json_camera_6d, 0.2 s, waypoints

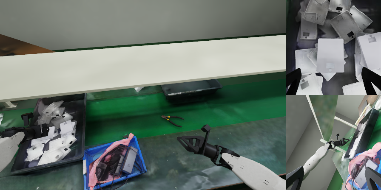R 176 199 639, -92 -37 14, 0 35 94, 89. L -583 205 794, -16 13 98, 97 -19 18, 89. Base. Camera 837, 0 -71 -70
{"right": {"position": [0.176, 0.199, 0.639], "rotation": [0.400, -0.857, 0.324, -0.001, 0.353, 0.936], "gripper": 0.089}, "left": {"position": [-0.583, 0.205, 0.794], "rotation": [-0.208, -0.974, 0.094, 0.966, -0.189, 0.179], "gripper": 0.089}, "base": [0.000, 0.000, 0.000]}

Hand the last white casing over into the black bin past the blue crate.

{"right": {"position": [0.176, 0.199, 0.639], "rotation": [0.400, -0.857, 0.324, -0.004, 0.352, 0.936], "gripper": 0.090}, "left": {"position": [-0.578, 0.199, 0.764], "rotation": [-0.194, -0.976, 0.098, 0.969, -0.175, 0.177], "gripper": 0.090}, "base": [0.000, 0.000, 0.000]}
